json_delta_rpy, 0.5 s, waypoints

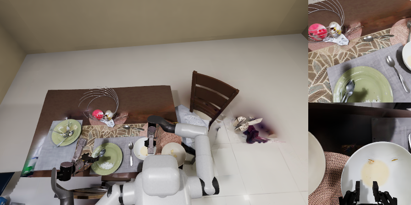R 333 56 125, -29 13 -95, 9 99 10, 23. L 255 438 281, 53 -21 -82, -36 -93 1, 71. Camera -82 22 1373, 55 -2 -83, -8 -100 -3

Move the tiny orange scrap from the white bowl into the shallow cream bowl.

{"right": {"position": {"x": -13.5, "y": 35.5, "z": -53.9}, "rotation": {"roll": -1.6, "pitch": -5.3, "yaw": 22.8}, "grip": 0.30}}
